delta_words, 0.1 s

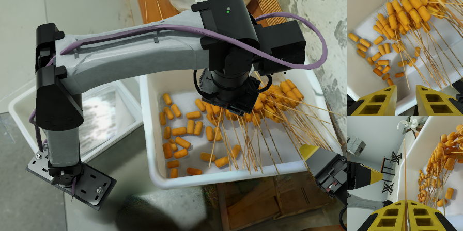R 249 608 215, -60 18 78, 40 91 11, 2. L 102 574 302, 13 98 13, 90 -6 -44, 22. Camera 802, 0 90 43, 100 0 0

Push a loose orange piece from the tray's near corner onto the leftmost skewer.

R right 11 up 1 away 1 cw 2 close 1 L left 21 down 6 away 24 tipaway 3 cw 15 tipleft 5 open 1
